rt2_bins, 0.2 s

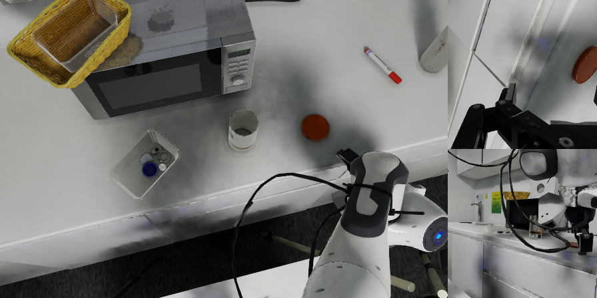R 358 -379 44, 63 7 -77, 69 39 61, 88. Camera 140 -8 1050, 31 -7 -95, -22 -97 0

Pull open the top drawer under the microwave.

0 119 125 109 145 113 112 0
